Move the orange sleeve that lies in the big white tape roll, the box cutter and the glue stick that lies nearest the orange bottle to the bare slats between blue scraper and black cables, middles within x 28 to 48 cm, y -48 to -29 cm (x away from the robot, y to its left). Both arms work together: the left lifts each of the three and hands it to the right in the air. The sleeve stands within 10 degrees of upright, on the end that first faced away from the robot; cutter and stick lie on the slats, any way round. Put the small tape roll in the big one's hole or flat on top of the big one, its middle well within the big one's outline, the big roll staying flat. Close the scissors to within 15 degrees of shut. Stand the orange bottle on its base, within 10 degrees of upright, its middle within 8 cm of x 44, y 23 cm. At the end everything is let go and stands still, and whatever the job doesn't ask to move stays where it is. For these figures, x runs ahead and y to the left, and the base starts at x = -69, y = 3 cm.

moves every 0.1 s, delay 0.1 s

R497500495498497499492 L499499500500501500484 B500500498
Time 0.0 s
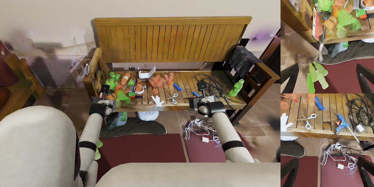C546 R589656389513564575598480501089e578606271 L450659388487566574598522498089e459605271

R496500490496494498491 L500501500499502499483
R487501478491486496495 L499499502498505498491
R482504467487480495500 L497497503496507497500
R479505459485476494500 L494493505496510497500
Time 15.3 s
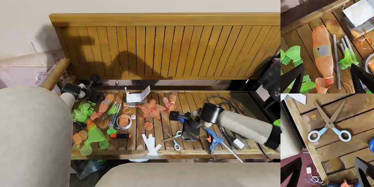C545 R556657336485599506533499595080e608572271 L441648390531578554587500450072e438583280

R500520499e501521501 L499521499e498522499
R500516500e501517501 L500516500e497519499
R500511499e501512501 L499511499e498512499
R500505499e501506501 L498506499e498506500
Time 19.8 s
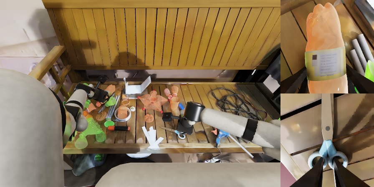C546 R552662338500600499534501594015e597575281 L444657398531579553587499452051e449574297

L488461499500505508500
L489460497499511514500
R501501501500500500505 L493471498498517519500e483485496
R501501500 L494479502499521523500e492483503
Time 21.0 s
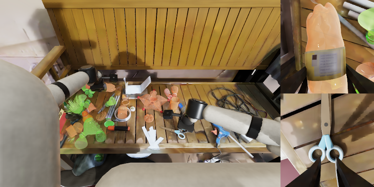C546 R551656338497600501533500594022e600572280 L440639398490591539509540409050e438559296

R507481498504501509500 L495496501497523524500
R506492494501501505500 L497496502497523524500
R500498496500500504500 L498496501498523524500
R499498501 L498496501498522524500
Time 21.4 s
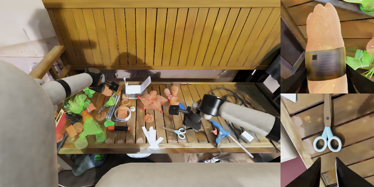C546 R553649337486599503533502594022e607569274 L437638397471586542466532412050e439555297

R501499502 L499496502497523524500
L497495503498523524500
L499495503498522524500
L501496503498522523500
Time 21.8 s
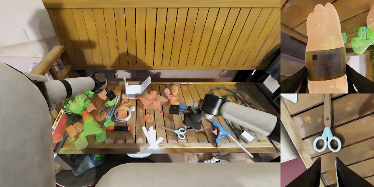C546 R553649337486599503533502594022e607569274 L436637397457574551432510428050e440552297

L501497503498519519500
L502496503498515516500
L501497503499510511500
L503498503500507506500
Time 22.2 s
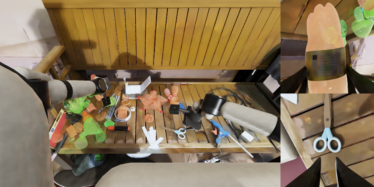C546 R553648337485599504533501594022e607569274 L436636397452564560417488446050e441550298

L502499502500503503500
hold
hold
L501499502
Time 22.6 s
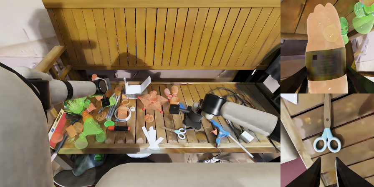C546 R553648337485599504533501594022e607569274 L436636397452562562415485449050e441550298

hold
hold
hold
hold
hold
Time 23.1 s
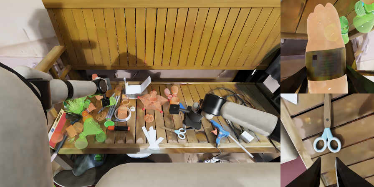C546 R553648337485599504533501594022e607569274 L436636398452562562415485450050e441550298

hold
L500504500
L500507501
L501510501
L502513501499500500500
L503513500
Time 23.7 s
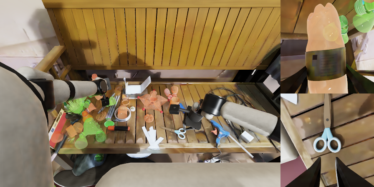C546 R553648337485599504533501594022e607569274 L435637399451561562415484449050e443551299

L503511500
L503508500
L502506499
L502504499
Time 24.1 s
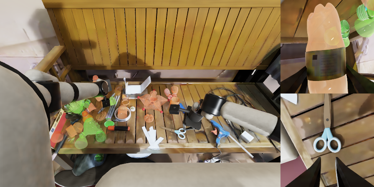C546 R553648337485599504533501594022e607569274 L436640399451561562415483449050e445553300

L501503499
L501503500499500499531
L501504499499500499531
L501503499500500500521
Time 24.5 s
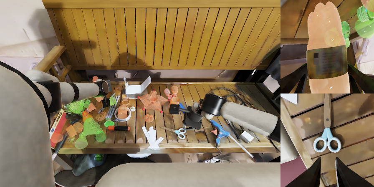C546 R553648337485599504533501594022e607569274 L436640399451562561415483450068e445553300

L501502499
hold
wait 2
L502497497
L505493494
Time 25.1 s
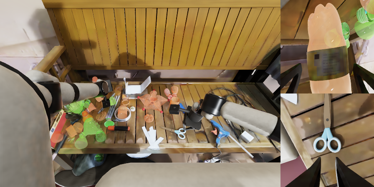C546 R553648337485599504533501594022e607569274 L436640398451562561415483450080e444552299

L511483486
L509472481
L512465474501495497460
L514462470502492494460
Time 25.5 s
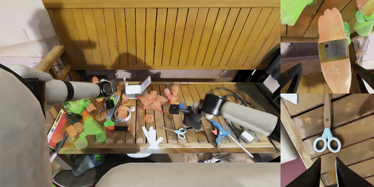C546 R553648337485599504533501594022e607569274 L444634392453563561415484450073e439547297

L505479479504485487460
L493498489505477481480
L487511490504474478500
L491516486503476478500
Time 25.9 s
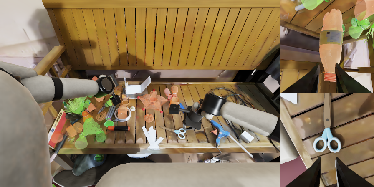C546 R553648337485599504533501594022e607569274 L447627385454570555428506431024e433543292

L495515488504476477500
L495514490505476477500
L494514490505476477500
L494515489504477477500
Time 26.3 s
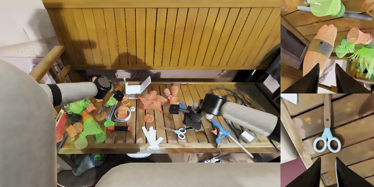C546 R553648337485599504533501594022e607569274 L445631382462581545461530413024e429549290

L494514490504477477500
L494513490505476477500
L495514489505476477500
L495515488504476478500
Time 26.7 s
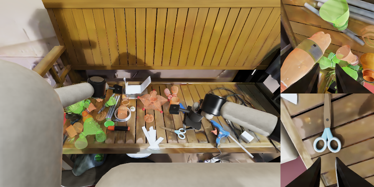C546 R553648337485599504533501594022e607569274 L444635380477588541505543410024e426556285

L494516488503476478500
L495515489504477477500
L495515489504477477500
L495517487504477478500
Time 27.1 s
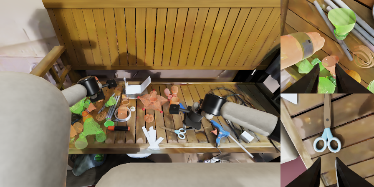C546 R553648337485599504533501594022e607569274 L442638378493590543549541423024e424566279

L497517487503477478500
L500517487503478478500
L502514490503482481500
L505513491502485484500
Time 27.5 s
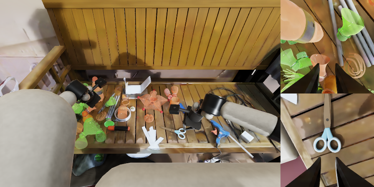C546 R553648337485599504533501594022e607569274 L438642374505587549580525446024e424577271

L504509494501490489500
L503505497501494493500
L504501499501497496500
L502499501
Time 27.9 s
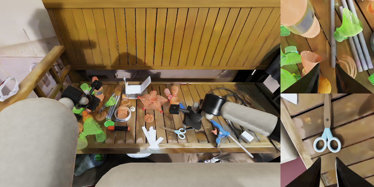C546 R553648337485599504533501594022e607569274 L439645372510585551589515458024e427584267

L503500500
hold
hold
hold
hold
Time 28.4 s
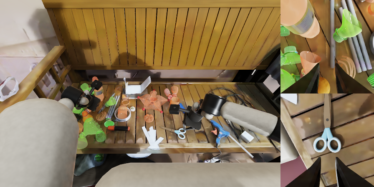C546 R553648337485599504533501594022e607569274 L439645372511585552590514458024e427584266

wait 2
L502508503498500501500
L504515506497500502500
L506525510495499503500
L508529513494499504500
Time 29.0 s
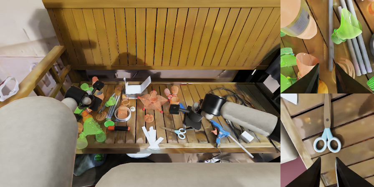C546 R553648337485599504533501594022e607569274 L440649373509587549590514458024e429585269

L508526512496499502500
L506519510499500501500
L501513505
L500509502
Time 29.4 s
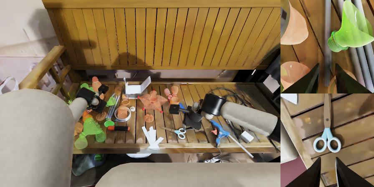C546 R553648337485599504533501594022e607569274 L442659376506590544590514460024e436586276

L501506501
L501506501
L501504501500501500482
L500503501500501500482
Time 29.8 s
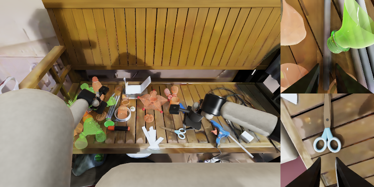C546 R553648337485599504533501594022e607569274 L442661376506590544590514460019e437586277

L500501501500501500493
hold
R499500501500501501508 L499500502
R498499502501503502508 L498500502
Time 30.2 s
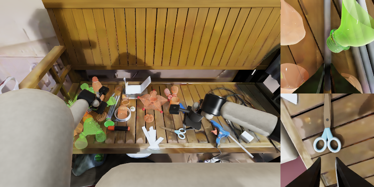C546 R553648337485599504533501594023e607569274 L442662376506590544590514460009e437586277

R496497505501506506505 L497493502
R494497506501509509500 L496487502
R493496508502513512500 L496469502
R488495508501515515500 L497455501
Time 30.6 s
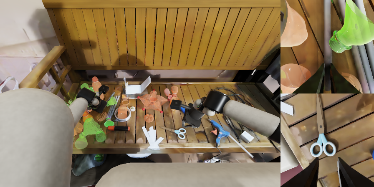C546 R552646341476597509543502590028e607573271 L443658377506590544590514459009e436585277

R488495509501518517500 L513452500501500495500
R485493511502519519500 L528457496502499490500
R483493511502519520500 L548478489502499484500
R483494510501519520500 L558499483500498480500
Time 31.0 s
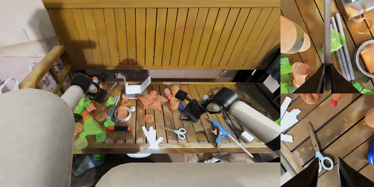C546 R548641348458588522563511577028e603584263 L451639377515587547591506460009e433584275

R483493511501520520500 L565507482499498478500
R483492513502520521500 L567504483501498478500
R483491514503520521500 L565498487502497478500
R484490515503520521500 L564499487502497478500
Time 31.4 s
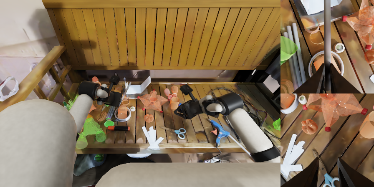C546 R543637354444573540577527558028e590599256 L475639371538579548590479462009e443596268

R484488515503520521500e454524488 L565500486502497478500
R485487517503520521500e453520490 L564499487502497478500
R487488517503519520500 L565497487502498478500
R488489517503519520500 L566496487502498477500
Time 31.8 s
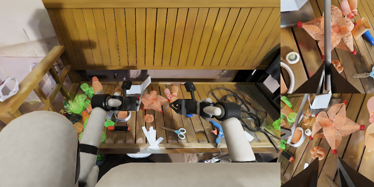C546 R537631361440554559580547538028e572608251 L500639366558563552582454465009e457605261

R489491514503517517500 L556497489502497480500
R492494511502514515500 L548499490501497483500
R493497507501509510500 L532500494501498489500
R495499505500506507500 L520501496500499493500
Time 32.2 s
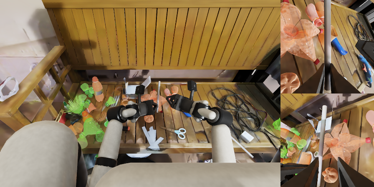C546 R534627366445539574575562523028e556611248 L522637361570545555568436465009e469609255

R497500502500503503500 L508501498500500497500
R497501500 L503501500
R497502500 L502502500
R497501500 L501502500
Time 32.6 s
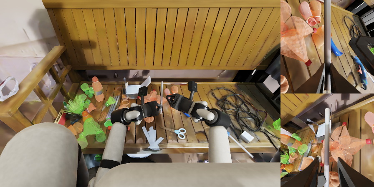C546 R534627367447537576573565520028e552611248 L525637361571543556566433466009e471610253

R497501500
R498501500
R498501500
hold
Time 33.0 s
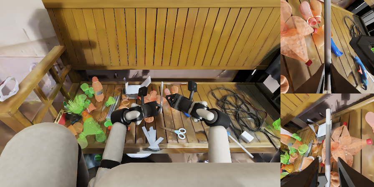C546 R533627367446537576573565520028e552611248 L525637361571543556566433466009e471610253

hold
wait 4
R497503505
R495506509
R491508516499500501500
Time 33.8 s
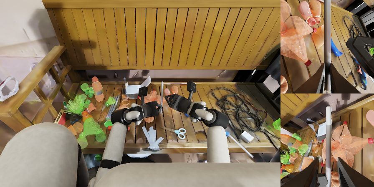C546 R532628368446537576572566520028e552611249 L525637361572542556566433466009e471610253

R490506522
R489504521
R492504517
R496503511
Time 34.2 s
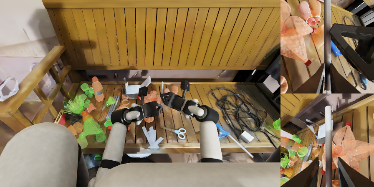C546 R527631374445537575571567519028e550610254 L525637361572542556566433466009e471610253

R497502507
R499500504501501499478
R501500502500501499478
R502500501500500499490
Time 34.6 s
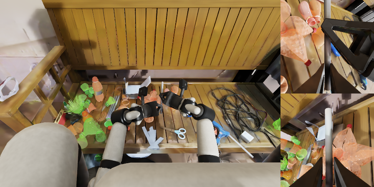C546 R526632377446537576572567519013e550610256 L525637361572542556566433466009e471610253

hold
L500501500500500500516
L500501500500500500516
L496499497500500500511
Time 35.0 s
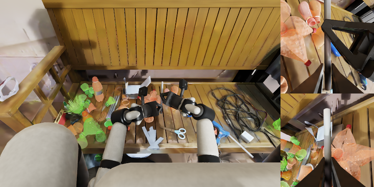C546 R526632377446537576572567519009e550610256 L525637361572542556566433466017e471610253

L492496494
R504499496 L481493487501503502520
R507497492 L469493481502506505520
R522498492498501496500 L464501482504513511511
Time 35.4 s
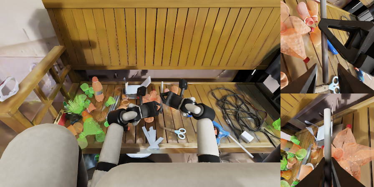C546 R526631376446537576572567519009e550610257 L522634358573541554565434463036e466609252

R536504492495501492500 L466507485506520515500
R549508500494501488500 L465509490508524518500
R556508508493501484500 L464509494510524519500
R561508512492501482500 L466510494510524519500
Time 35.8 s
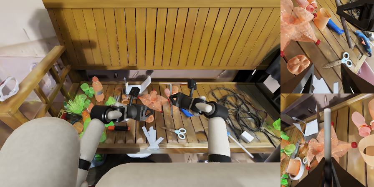C546 R541633374452549573580558514009e556609257 L510635352578551537561450439042e446602254

R562513511491501482500 L465512492508523519500
R564514510491502482500 L464511494508523519500
R564512510491501482500 L464509495509523518500
R563510510492501482500 L464508495510523518500
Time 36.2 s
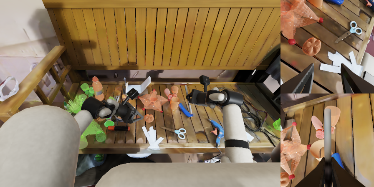C546 R565639378468568566592538507009e570604267 L498639348573566517546471416042e429588261

R564509511492501482500 L464509494509523518500
R563510510492501482500 L465509494508523517500
R562510511492500482500 L465508496509522517500
R547514510493500486500 L470507497508519515500
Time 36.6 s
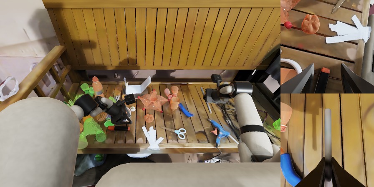C546 R592644382489582556599513501009e581596275 L486643345560580504519491402042e421577265

R537518508495500490500 L475506496506517513500
R518517505498499495500 L482504498504511509500
R505515502 L487502500503506506500
R499508501 L493501501502503503500
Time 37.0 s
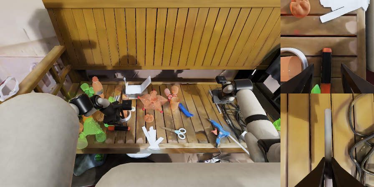C546 R605651384500586551600500500009e586589282 L478645343548588499499499400042e418571266

R497506499 L497501500
R497502501 L497501501
R497502501 L497501501
R497502501 L497501501
R497501501 L497500501
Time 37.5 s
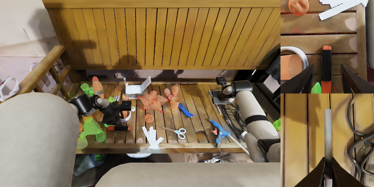C546 R605652384500586551600500500009e586589282 L477645343546589499498500400042e418570266

R498501500
hold
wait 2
R500505500 L502508501500500502500
R500509500 L504515501500500504500
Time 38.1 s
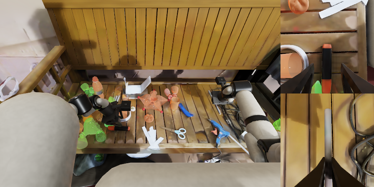C546 R605652384499586551600500501009e585589282 L476646343545589499497501400042e418571266

R499516499 L509525500500500506500
R498519500 L512531500500500507500
R499516501 L510528501500499504500
R499512501 L506522502
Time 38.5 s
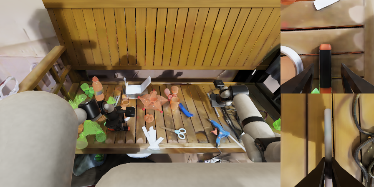C546 R605658384499586551600500501009e584589283 L478656342536593498495500400042e422575268

R500506502 L503515503
R500504501 L503511501
R500503501 L504507501
R500504501 L503506501
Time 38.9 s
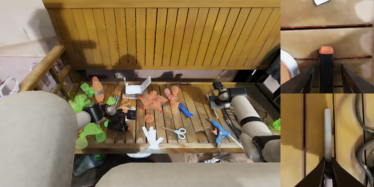C546 R605661384499586551600500501009e583588284 L478661343535594499497500400042e424577269

R500503501 L503505500500499500473
R500501500 L504503500500499500473
R500499501500500500517 L503502501501499499485
R500500500500500500517 L503502500501499499494
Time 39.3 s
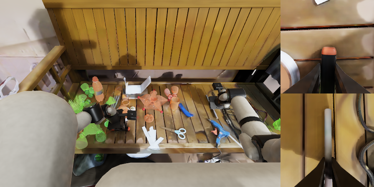C546 R605662384499586551600500501011e583588284 L478661343535594499496500400022e425578269

R500497500500500500512 L504501500500499499494
R500494500 L506501499500499500494
R499486500 L512495498500500500504
R500480498 L516491496
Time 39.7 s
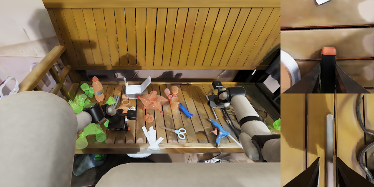C546 R604659385499586551600500501024e583588284 L478661343535594500497501400022e425578269

R492475495502501503510 L525473499499498498500
R485474491503502507510 L528456504500496497500
R472481484505502512506 L539457519497487490500
R464485480507502515500 L545471529493478485500
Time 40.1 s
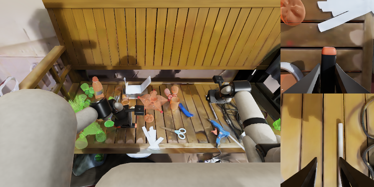C546 R597648384492583555600508502033e584592278 L489650344539592501503499400022e426578271

R457491477508502518500 L550482534491474482500
R454493476508502519500 L555482534491474481500
R456491477508503518500 L552483535491473481500
R456489479508503518500 L553483535491473480500
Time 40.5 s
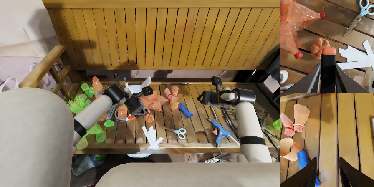C546 R579641377474571565595531504033e576603266 L506642357557582508536483408022e440587277

R456488479508503518500 L553483534491473480500
R457488479508502518500 L553483533491473480500
R460488480508502517500 L554482533491473480500
R460488481508502517500 L554482533490473480500
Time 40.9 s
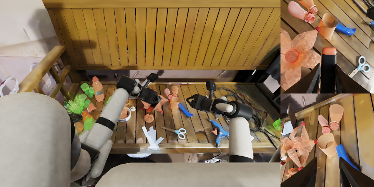C546 R561635369460554574585553507033e564609254 L524635372570567525561462431022e464596281

R464490484506502515500 L550483529491476482500
R470492486505501513500 L545484526492479483500
R482494491504501508500 L531489518495486488500
R487496494503501505500 L520492511497491492500
